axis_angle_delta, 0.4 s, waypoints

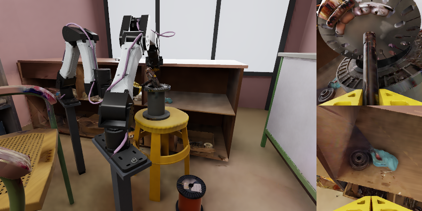R 484 119 230, 56 53 -64, 73 -67 8, 0. L 268 -13 167, 100 -9 0, -8 -93 -37, 14. Camera -163 -687 346, 60 73 -33, 77 -64 0

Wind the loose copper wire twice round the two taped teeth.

right position: -2.3 3.7 -2.7; rotation: -0.55 -0.23 0.80 5.7; gripper: 0.0
left position: 0.0 0.0 0.0; rotation: 0.80 0.61 -0.03 0.1; gripper: 0.0
